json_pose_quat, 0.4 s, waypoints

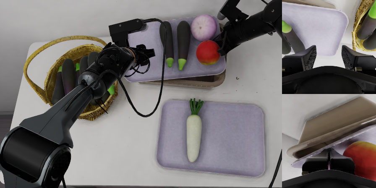R 518 -81 109, 22 61 -76, -85 50 16, 0. L 445 160 174, 56 3 -83, -15 99 -7, 51. Camera 0 3 863, 42 16 -89, 3 -99 -17
{"right": {"position": [0.518, -0.081, 0.109], "rotation": [0.258, -0.441, 0.828, 0.232], "gripper": 0.000}, "left": {"position": [0.445, 0.160, 0.174], "rotation": [0.295, -0.080, 0.952, -0.010], "gripper": 0.051}}

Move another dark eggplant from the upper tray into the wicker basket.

{"left": {"position": [0.508, 0.076, 0.171], "rotation": [0.307, -0.081, 0.948, -0.019], "gripper": 0.052}}
